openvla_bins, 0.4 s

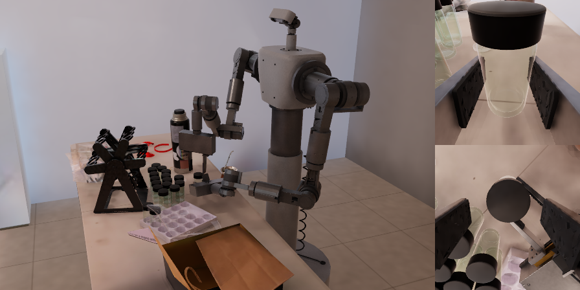R -91 110 2012, 0 94 34, 90 15 -40, 62. L -84 178 2030, -40 -4 92, 91 -15 39, 37. Camera 916, 0 -94 -34

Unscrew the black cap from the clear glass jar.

129 141 134 128 128 128 163 128 128 128 128 128 128 75
